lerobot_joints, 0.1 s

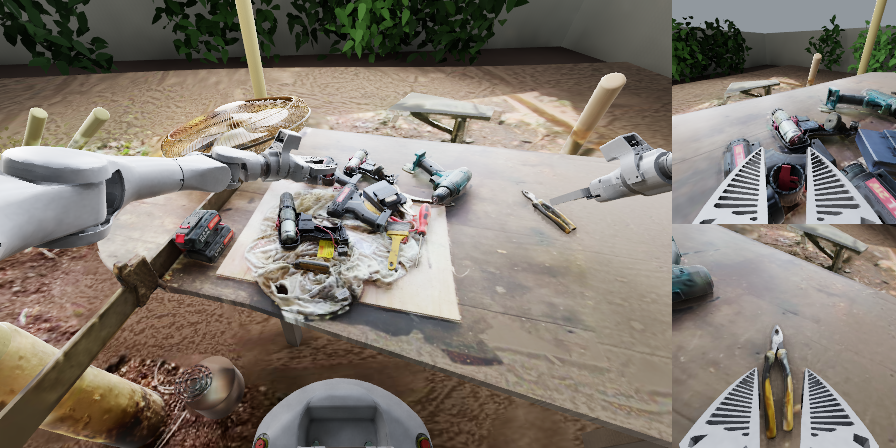R joints 67 -69 -152 -60 86 -20 28, 632 -622 74, 58 2 -82, 21 -97 12, 57. L joints -24 34 107 -53 -85 -8 -23, 797 52 75, 63 -66 -40, -72 -69 0, 52. Base. Head 0 45. Camera 47 24 559, 71 0 -71, 0 -100 0
{"right_j1.pos": 67.1, "right_j2.pos": -69.3, "right_j3.pos": -151.9, "right_j4.pos": -60.1, "right_j5.pos": 85.7, "right_j6.pos": -20.4, "right_j7.pos": 27.7, "right_grip.pos": 48, "left_j1.pos": -23.8, "left_j2.pos": 34.3, "left_j3.pos": 106.9, "left_j4.pos": -53.1, "left_j5.pos": -84.5, "left_j6.pos": -7.6, "left_j7.pos": -23.4, "left_grip.pos": 44, "forward.pos": 0.0, "left.pos": 0.0, "turn_left.pos": 0.0, "pan.pos": 0.0, "tilt.pos": 45.3}

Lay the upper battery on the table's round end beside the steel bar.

{"right_j1.pos": 67.1, "right_j2.pos": -69.3, "right_j3.pos": -151.9, "right_j4.pos": -60.1, "right_j5.pos": 85.7, "right_j6.pos": -20.4, "right_j7.pos": 27.7, "right_grip.pos": 49, "left_j1.pos": -25.4, "left_j2.pos": 36.7, "left_j3.pos": 107.1, "left_j4.pos": -57.1, "left_j5.pos": -84.5, "left_j6.pos": -6.6, "left_j7.pos": -22.1, "left_grip.pos": 45, "forward.pos": 0.0, "left.pos": 0.0, "turn_left.pos": 0.0, "pan.pos": 0.0, "tilt.pos": 45.3}
